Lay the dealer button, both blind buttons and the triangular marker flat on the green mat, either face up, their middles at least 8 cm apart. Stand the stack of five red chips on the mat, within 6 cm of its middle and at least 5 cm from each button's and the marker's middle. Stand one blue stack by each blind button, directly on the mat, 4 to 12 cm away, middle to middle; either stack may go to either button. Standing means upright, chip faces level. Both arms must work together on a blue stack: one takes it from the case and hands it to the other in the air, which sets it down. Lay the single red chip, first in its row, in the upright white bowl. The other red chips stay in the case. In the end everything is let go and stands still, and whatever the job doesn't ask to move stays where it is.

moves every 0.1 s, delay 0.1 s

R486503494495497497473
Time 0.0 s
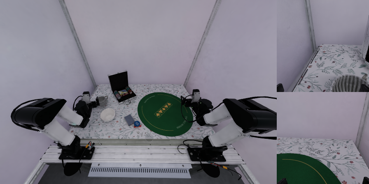C539 R606622392493505600600497507095 L402624390475502597597508524095

R471506488490494494473
R450510478483490490482
R435515471478487485500
R430528466471487482500
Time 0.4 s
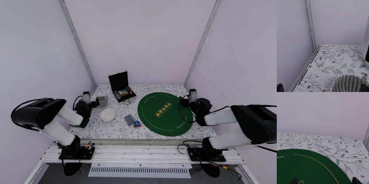C539 R595621388484511598598494516068 L402624390475502597597508524095

R432537466466489478500
R435539466464490476500
R438538465464491475500
R441536463466491474500
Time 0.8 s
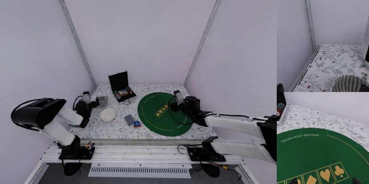C539 R567625377468539586590485540068 L402624390475503597597508524095

R442536463466492475500
R442534461467491475500
R442530461468491476500
R441526461469491477500
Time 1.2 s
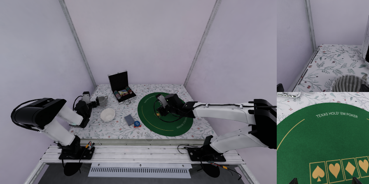C539 R543634367468570564577481560068 L402624390475503597597508524095

R441524460470490477500
R440524457469489478500
R440523455468488478500
R449521456470489480500
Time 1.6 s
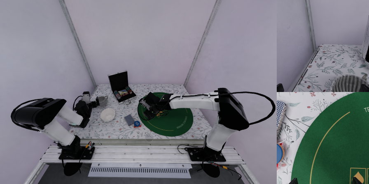C539 R519639357476589539564485575068 L402624390475503597597508524095

R459518458472490481500
R475514462476492482500
R484510467480493484500
R497507475486496487500
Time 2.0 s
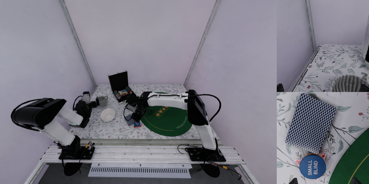C539 R500645349485598515553495585068 L402624390475503597597508524095

R508504480490498490500
R514501486493499492500
R511499490496500494500
R507498493497500496500
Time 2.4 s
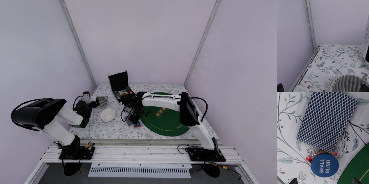C539 R499646345492599507551498586068 L402624390475503597597508524095

R505498495498500497500
R503499496
R502501497
R501502498
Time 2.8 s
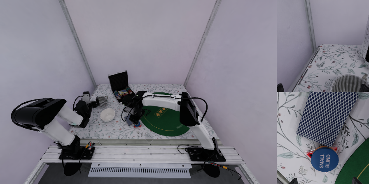C539 R500645344494600505551498586068 L402624390475503597597508524095

R500502499
hold
hold
hold
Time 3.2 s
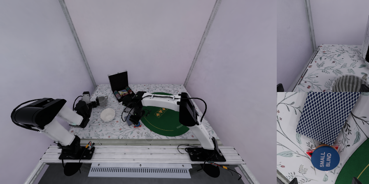C539 R501646344496600505551498586068 L402624390475503597597508524095

hold
R499510502
R498521503
R498527503
R499530503
R499526503
R498521503
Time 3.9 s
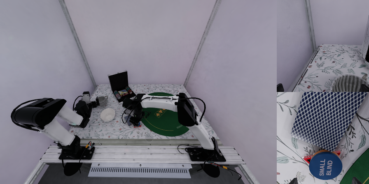C539 R501651344496600504551498586068 L402624390475503597597508524095

R498514503
R498510503
R500508502
R501508502
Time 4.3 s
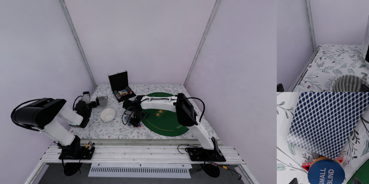C539 R500654344495600505551498586068 L402624390475503597597508524095

R502508501
R502507501
R502506501
R500503502
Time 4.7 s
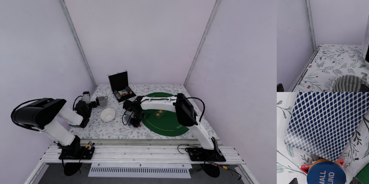C539 R500655344495600505551498586068 L402624390475503597597508524095

hold
hold
hold
hold
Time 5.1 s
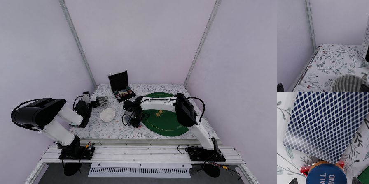C539 R500656344495600505551498586068 L402624390475503597597508524095

hold
R501500500500499500467
R500500500500499500467
R500500500500500500479
R500500499500500500489
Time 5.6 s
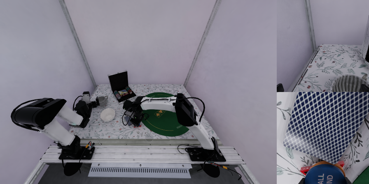C539 R500656344495600505551498586048 L402624390475503597597508524095

R500500499500500500489
R500500500500500500489
R504488503
R507476506
R508468507
R509461508
R506465508
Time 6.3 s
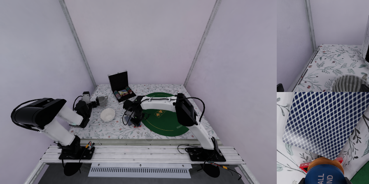C539 R501654344496600504551498586048 L402624390475503597597508524095

R506471505
R505476503
R503477502
R501477503502499503490
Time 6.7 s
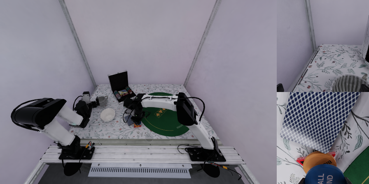C539 R502652345498600503551498586048 L402624390475503597597508524095

R500477503502499503490
R500477504502499503490
R499481504502500503490
R500489502
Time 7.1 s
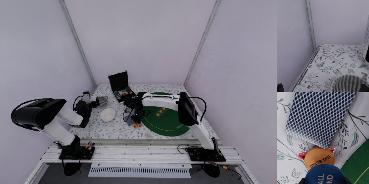C539 R502648346496600504550498586048 L402624390475503597597508524095

hold
R502506499
R501507499
R501507499
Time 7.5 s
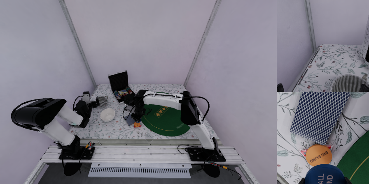C539 R502645346494600505550498586048 L402624390475503597597508524095

R501507499
R501507499
R501507499
R501507499
R500506499
R500506499
R500506499
R500505499
R500505499
R500504499
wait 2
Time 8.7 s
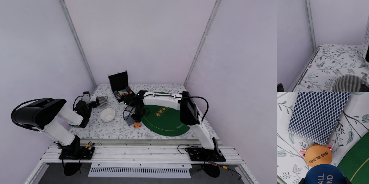C539 R503646346495600505550498586048 L402624390475503597597508524095

R498499500
R498499501
R498499501
R509500512500502501490
R521502522500504501490
R540504539500508501490
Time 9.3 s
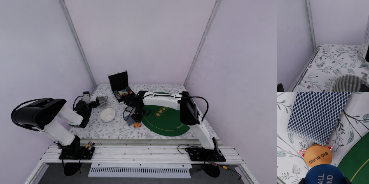C539 R503647346496600504551499586048 L402624390475503597597508524095

R554500555501511502490
R553493560503511505490
R545490557505509507490
R524497537506504507490
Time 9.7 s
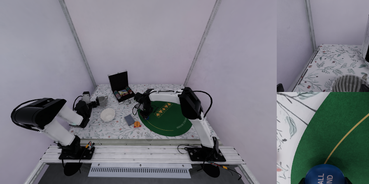C539 R521655361501600501562499578048 L402624390475503597597508524095

R508508519505500506490
R496509507504497505490
R492505504504497505490
R491500504504497504490
